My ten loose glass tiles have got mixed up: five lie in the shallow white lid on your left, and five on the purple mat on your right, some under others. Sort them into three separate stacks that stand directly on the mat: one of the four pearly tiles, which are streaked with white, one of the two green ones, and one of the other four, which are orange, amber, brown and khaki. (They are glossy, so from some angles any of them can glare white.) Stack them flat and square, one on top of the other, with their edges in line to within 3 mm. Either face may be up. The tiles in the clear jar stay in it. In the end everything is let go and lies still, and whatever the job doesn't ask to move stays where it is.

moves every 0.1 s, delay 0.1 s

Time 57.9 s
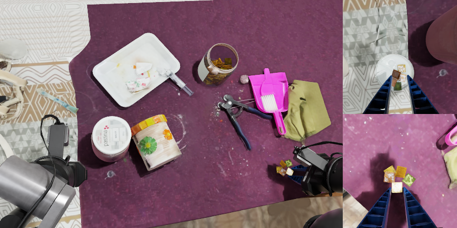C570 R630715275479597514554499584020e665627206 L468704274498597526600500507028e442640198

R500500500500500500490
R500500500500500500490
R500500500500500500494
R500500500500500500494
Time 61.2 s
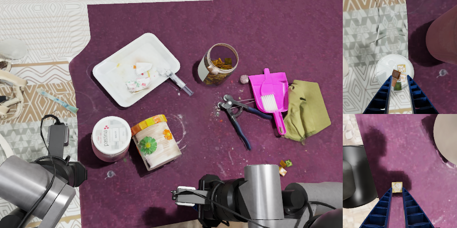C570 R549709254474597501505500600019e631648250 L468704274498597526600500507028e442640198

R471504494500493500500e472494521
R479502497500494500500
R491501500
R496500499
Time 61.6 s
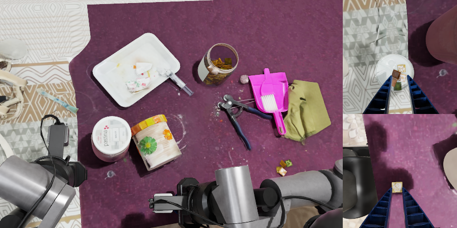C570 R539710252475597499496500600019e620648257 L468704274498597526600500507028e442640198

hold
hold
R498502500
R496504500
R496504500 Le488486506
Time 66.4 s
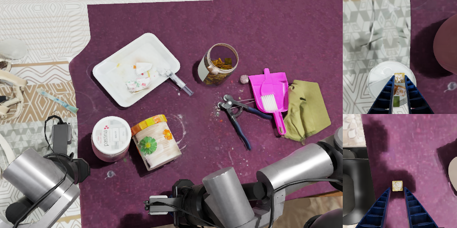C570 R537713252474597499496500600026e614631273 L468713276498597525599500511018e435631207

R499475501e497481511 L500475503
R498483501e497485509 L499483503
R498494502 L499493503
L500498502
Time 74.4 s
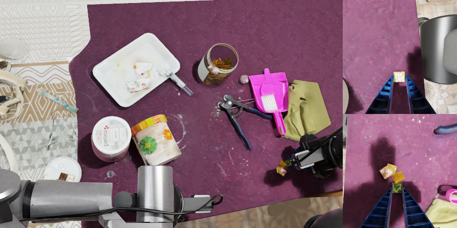C570 R630715283475597492469500595018e665598246 L534713252526597500505499400024e454637249

R500490499 L500490501e500488513
R500482500 L501482502e500482517
R500476501 L500476501
R500484502 L500484501
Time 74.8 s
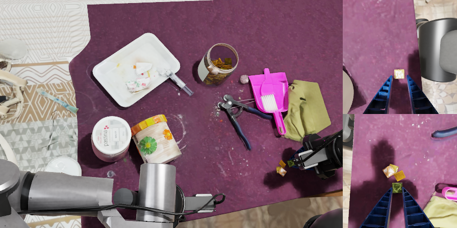C570 R630710282475597492469500595018e666596244 L534708252526597500505498400027e453633252

R500494501 L500494503
hold
hold
hold
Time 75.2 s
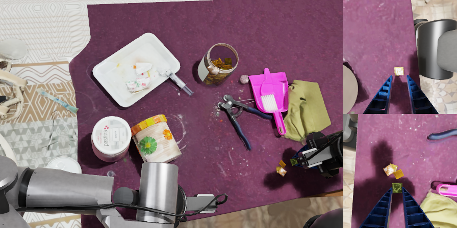C570 R630707283475597492469500595019e666594243 L534706252526597500505499400027e452631253

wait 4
R488498495500501500500 L489498498
R476496490500503500500 L478496497501502500500
R460496483500504501500 L463495498500503500500
R452497479500504500500 L454494499499503500500e462460476
R446498476500503501500 L448496504
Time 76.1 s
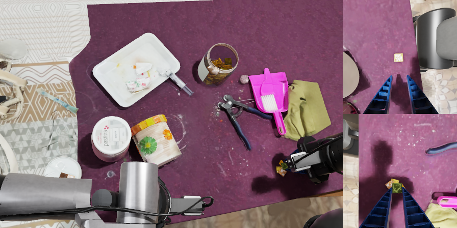C570 R619705278476597494476500597019e666593244 L524703252526596500501500400027e444623248

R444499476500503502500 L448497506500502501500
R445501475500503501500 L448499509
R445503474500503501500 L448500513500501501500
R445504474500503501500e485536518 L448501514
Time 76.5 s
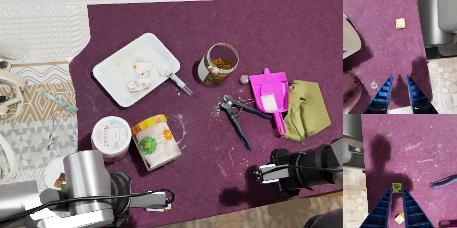C570 R598705270475597496484500599016e663599250 L503702256526596499496500400027e432606237

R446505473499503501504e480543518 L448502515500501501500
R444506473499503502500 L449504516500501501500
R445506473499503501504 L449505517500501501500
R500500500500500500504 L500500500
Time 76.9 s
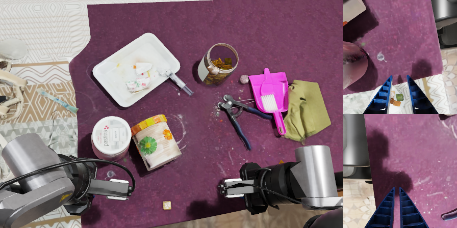C570 R577708261475597498490500600007e655613257 L483702263526597498492500400027e429595230

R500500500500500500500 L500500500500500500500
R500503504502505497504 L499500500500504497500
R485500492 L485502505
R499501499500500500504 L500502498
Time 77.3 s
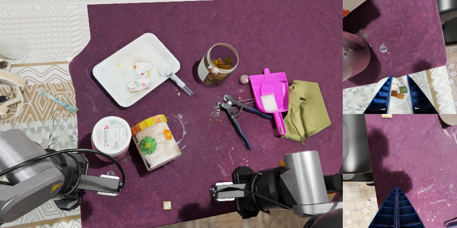C570 R575708260476597499492499600000e652616259 L481702264526597499491501400027e428593229

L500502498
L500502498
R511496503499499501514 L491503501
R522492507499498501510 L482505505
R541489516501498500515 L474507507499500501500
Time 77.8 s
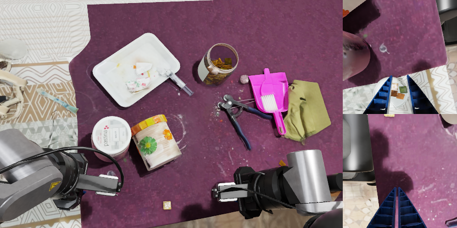C570 R579707260475597497490501599011e656612256 L478703265526596498490501400027e428593228

R549487518501498500509 L473507507
R557490520500499499515 L478505505
R557493521500499500511 L483504504
R550498520501500500506 L492503502
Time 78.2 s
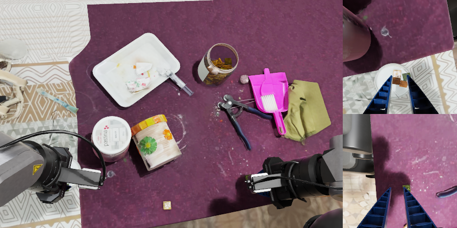C570 R599702266474596495484501599028e664598247 L470704268526597498490500401027e428593228

R544501516501500499500 L497502500
R531504510
R522505507500500500500
R510503503
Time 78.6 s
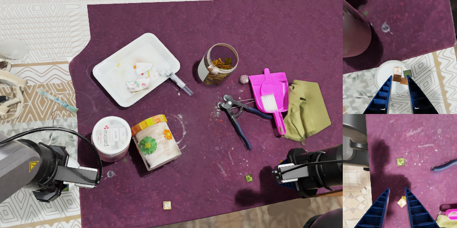C570 R612703271474596496483500598029e667592241 L469705269526597498490500401027e428593228

R506502501
hold
hold
hold
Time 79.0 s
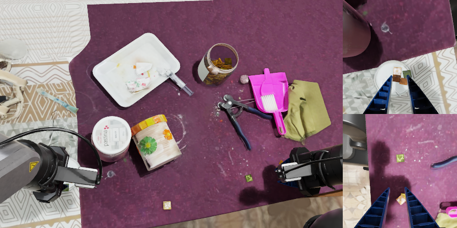C570 R613703271474596496483500599029e667593242 L469705268526597497490500400027e428593228

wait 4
R490501499500499500500
R479502499500497500500
R469502499500495500500
R467501500500495500500
R472500500500495501500
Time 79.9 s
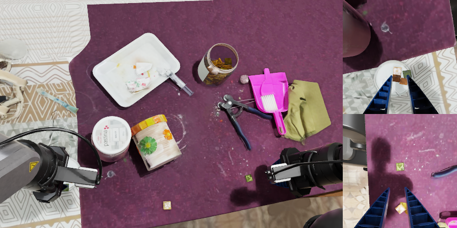C570 R606705271475597494480501598029e666596245 L469705268526597497490500400027e428593228

R479500500500496501500
R490500501
R495499501
R498499501
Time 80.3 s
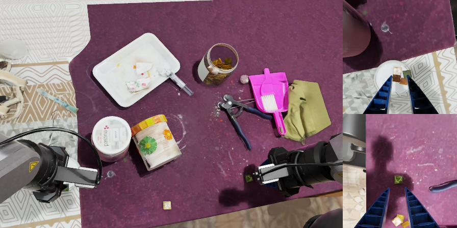C570 R600705271474596493477501597029e663599249 L469705268526597497490500400027e428593228

R498499501
R498499501
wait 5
R497507500
R495514499501501500500
R495519497
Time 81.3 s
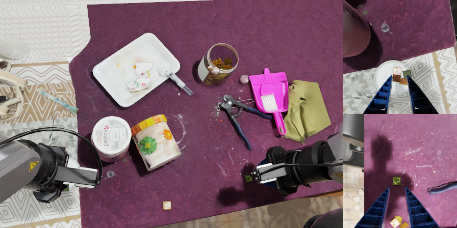C570 R598707272474597495477499597029e663601250 L469705268526597497490500400027e428593228

R496521496
R498517497
R500512497
R501508498
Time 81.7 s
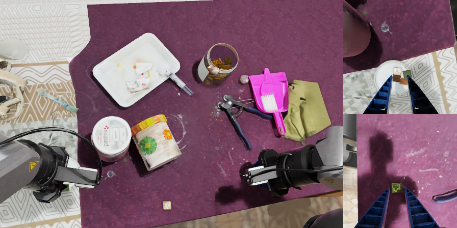C570 R596713271474597495477499597029e661605252 L469705268526597497490500400027e428593228

R501506499
R501504499499501499494
R501502499499501499494
R501501499500500500488
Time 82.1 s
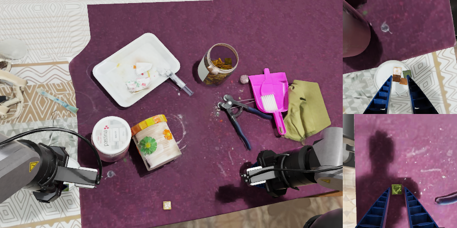C570 R596714271475597494477500597025e661606252 L469705268526597497490500400027e428593228

R501501500500500500488
R501501500500500500489
R502501499500500500490
R502501499500500500494
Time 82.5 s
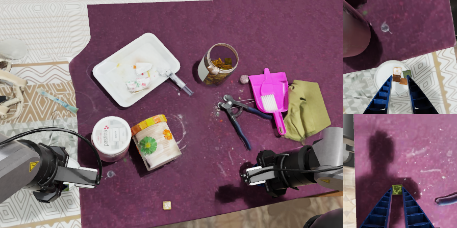C570 R596715271475597494477500597018e661606252 L469705268526597497490500400027e428593228

R502501499500500500494
R502495499500500500494
R502490499500501500504
R501482500
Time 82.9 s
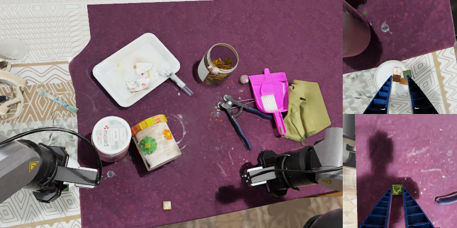C570 R597713271474597494478500597018e661605251 L469705268526597497490500400027e428593228

R500476501
R500483502
R500494502
hold
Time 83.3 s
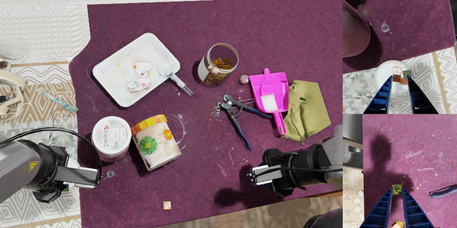C570 R596707271474597495478499597018e662601251 L469705268526597497490500400027e428593228

hold
R489497495499502499500
R478494489499504499500
R459495481500504501500
R451498476500505501500
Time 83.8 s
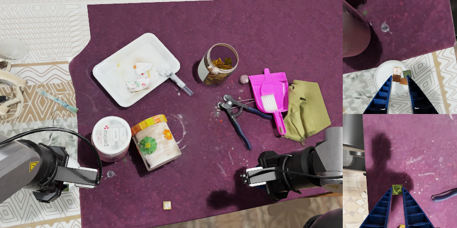C570 R591706268476597496483500599019e660604253 L469705268526597497490500400027e428593228

R445503471500505502500
R446506471500505501500
R453508473499504501500
R459508477499503501500e469542505
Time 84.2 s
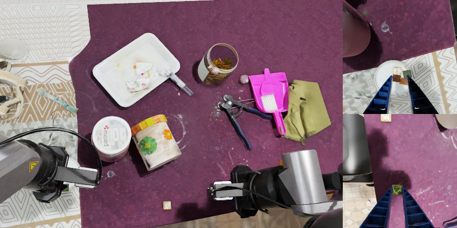C570 R571707259475597499493499600019e650618261 L469705268526597497490500400027e428593228

R473508483499503501500e477532500
R480507488499503501500
R492505495
R497502497
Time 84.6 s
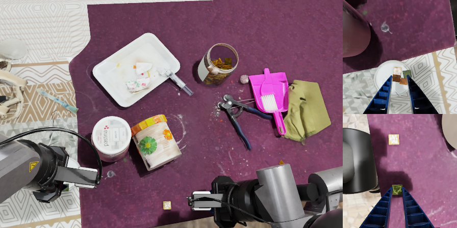C570 R560710254474597499497500600019e641629262 L469705268526597497490500400027e428593228

hold
hold
R499503499 L501506502
R497506499 L501513503
R496508499 L502517503500499500500
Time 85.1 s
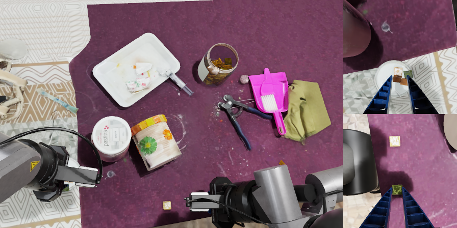C570 R559710253474597499497500600019e640630262 L469706269526597498490500400027e428595228

R497509499 L502519502
R498507499 L501515501
R499506499 L500511499
R499504499e498497504 L500507499
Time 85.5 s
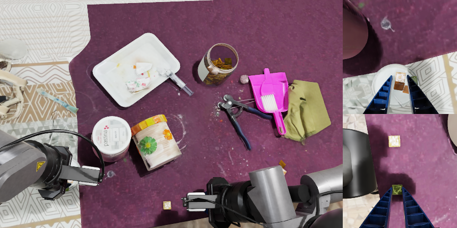C570 R558714253474597499497500600019e638631262 L470713270525597498491500400027e429599231

R499503498e498496504 L500505499
R499501501500499500514 L500504499499499500494
L500503498499499500494
R500500500500499500496 L500500498500500500488
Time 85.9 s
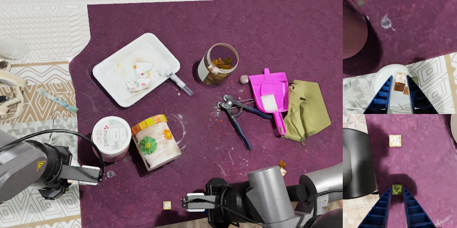C570 R558714253474597499497500600026e638631263 L470713270526597498492500400025e429600231

R500500500500499500489 L500500498500500500488
R500500500500500500494 L500500498500500500490
L500500498500500500490
L500500499500500500494
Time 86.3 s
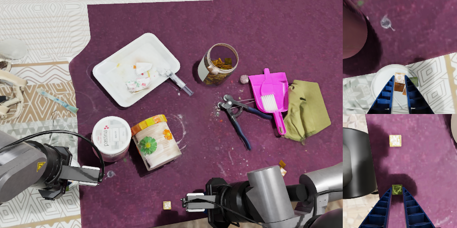C570 R558714253474597499496500600020e638631263 L470713270526597498492500400018e429600231

L500500499499500500494
L500500499499500500494
L500500499500500500504
R500499500500500500507 L502499502
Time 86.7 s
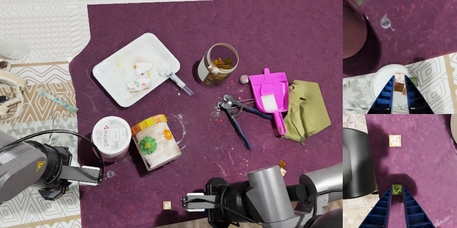C570 R558714253474597499496500600020e638631263 L470714270526597498492500400018e429600231

R500498500500500500507 L505498504
R500494500500500500505 L504493504
R500490500 L503489503
R499482501 L501481502500501500504
